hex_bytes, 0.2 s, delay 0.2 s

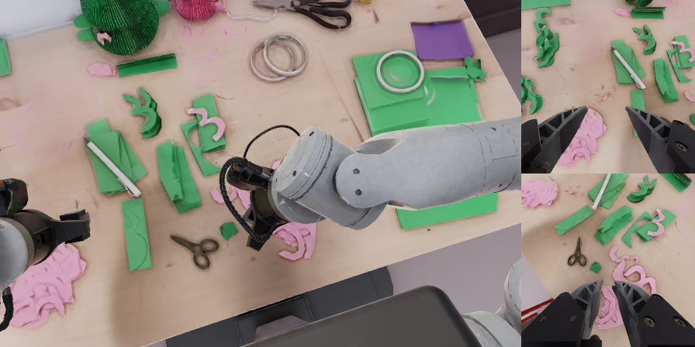R -6 694 139, -34 94 9, 41 6 91, 20. L -303 688 113, -2 94 35, 99 -4 16, 60. Camera 786, 0 96 27, 100 0 0

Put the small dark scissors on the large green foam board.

80E6DA8857DD7F980DC087D58088438217927EC4B1
